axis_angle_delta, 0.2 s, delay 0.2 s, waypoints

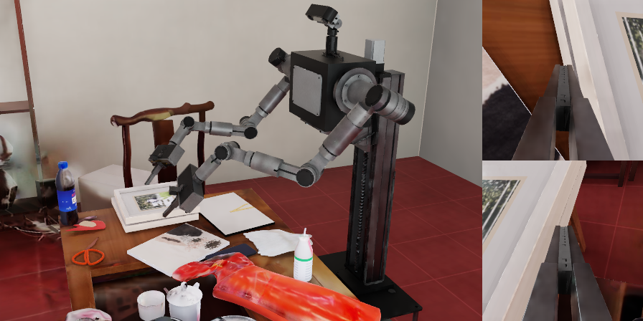R 619 -284 58, 66 42 -62, 32 -91 -27, 0. L 615 24 63, 56 -33 -76, -19 -94 28, 0. Camera 944 1676 864, -32 -88 -34, -94 34 0

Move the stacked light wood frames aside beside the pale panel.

right position: 0.0 0.4 -3.2; rotation: -0.15 0.96 0.24 0.5
left position: 0.0 -0.4 -3.1; rotation: -0.42 -0.65 -0.63 0.2
